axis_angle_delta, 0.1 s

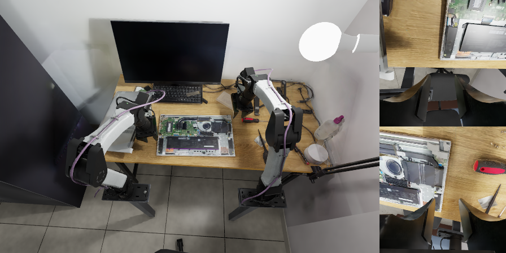R 380 -210 112, 14 16 -98, 14 -98 -14, 42. L 225 212 114, 19 -12 -97, 15 -98 15, 42. Camera -198 17 945, 51 2 -86, 4 -100 1

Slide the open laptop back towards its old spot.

right position: -0.1 0.1 0.9; rotation: 0.69 -0.68 0.23 1.2; gripper: 4.4
left position: 0.2 0.1 0.7; rotation: 0.30 -0.95 0.01 1.4; gripper: 4.3
